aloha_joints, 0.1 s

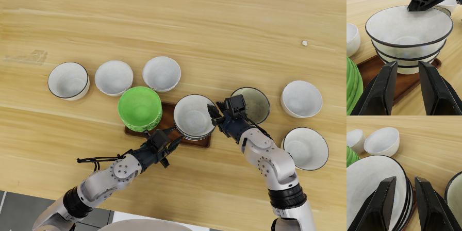R joints -22 -43 17 -8 65 49 -3, 364 -91 102, 68 52 -52, 49 -85 -21, 22. L joints -4 27 -36 -32 -31 43 10, 280 -4 80, 71 -59 -38, -64 -77 1, 24. Camera 123 -20 693, 32 5 -95, 15 -99 0
[-0.078, 0.476, -0.627, -0.567, -0.549, 0.748, 0.170, 0.29, -0.386, -0.748, 0.299, -0.148, 1.128, 0.850, -0.050, 0.27]

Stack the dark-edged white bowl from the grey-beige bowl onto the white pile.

[-0.062, 0.489, -0.623, -0.582, -0.550, 0.738, 0.167, 0.29, -0.409, -0.778, 0.244, -0.185, 1.200, 0.923, -0.092, 0.28]
